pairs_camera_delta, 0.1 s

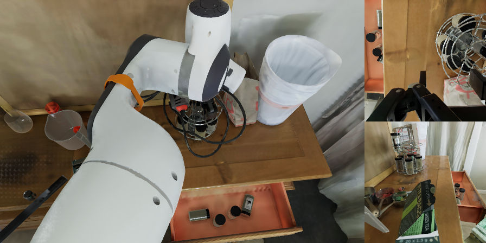R 67 -42 704, 7 44 89, -24 -86 45, 58. Camera 896, 0 -49 -87

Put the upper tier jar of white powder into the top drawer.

position x=-29 y=-89 z=+32 rotation rx=-2.0 ry=-0.6 rz=+6.1 grip=+1
